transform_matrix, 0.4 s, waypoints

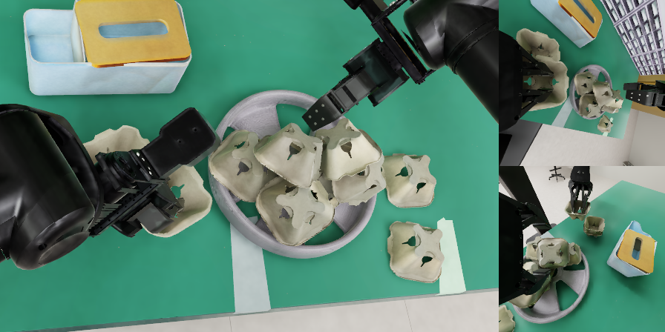R 546 -202 187, -19 45 -87, 59 -66 -46, 85. L 447 12 133, 32 -56 -76, -87 -50 0, 29. Camera 149 203 887, 39 -35 -85, -13 -93 33
right matrix: 0.784 0.591 -0.187 0.546 0.604 -0.659 0.448 -0.202 0.142 -0.464 -0.874 0.187; gripper: 0.085
left matrix: 0.381 -0.867 0.321 0.447 -0.661 -0.499 -0.560 0.012 0.646 0.001 -0.763 0.133; gripper: 0.029

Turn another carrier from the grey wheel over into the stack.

right matrix: 0.770 0.614 -0.173 0.544 0.615 -0.643 0.456 -0.201 0.169 -0.458 -0.873 0.178; gripper: 0.074
left matrix: 0.379 -0.869 0.317 0.461 -0.662 -0.494 -0.564 0.020 0.647 0.004 -0.763 0.131; gripper: 0.044
